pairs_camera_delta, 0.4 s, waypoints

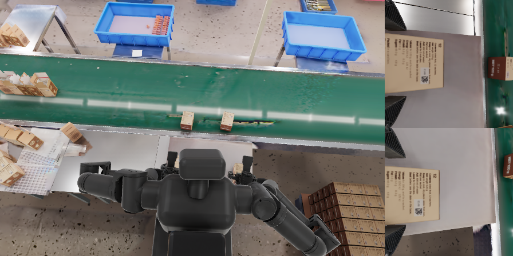R 271 258 1267, 5 0 100, 99 12 -5, 94. L -96 218 1288, 8 -11 99, 99 12 -6, 94. Camera 1343, 1 -49 -87

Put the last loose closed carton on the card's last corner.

R: position x=+0 y=-37 z=-38 rotation rx=+0.1 ry=+0.0 rz=-0.1 grip=+1 | L: position x=+2 y=-34 z=-37 rotation rx=+0.1 ry=-0.1 rz=+0.0
